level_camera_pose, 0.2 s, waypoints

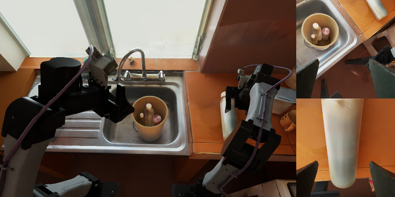R 383 706 400, 5 95 30, 99 -1 -14, 86. L -89 451 287, 65 51 55, 73 -25 -63, 84. Camera 872, -2 83 56, 100 2 0
R596677350505595530599499486086 L478613322565551555573475437084

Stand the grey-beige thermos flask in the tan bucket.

R595689350504596527599500485086 L478613322566551555573475437084
